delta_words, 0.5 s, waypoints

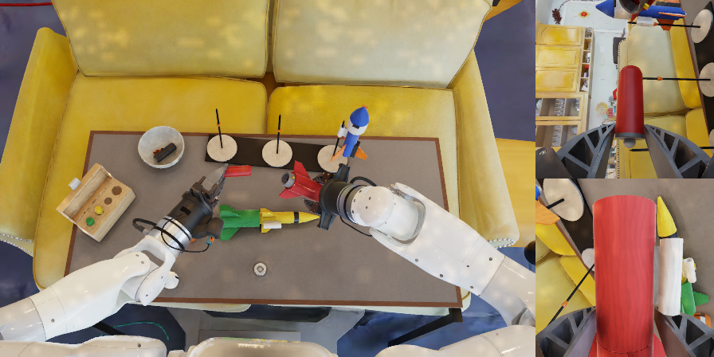R 119 1066 450, -42 77 48, -35 35 -87, 42. L -83 1012 463, 56 11 82, -5 99 -10, 23. Camera 1459, 2 91 41, 100 -2 0

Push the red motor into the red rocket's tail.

R right 0 tipnear 1 close 42 L right 37 up 43 near 3 tipaway 23 cw 15 tipleft 19 close 23
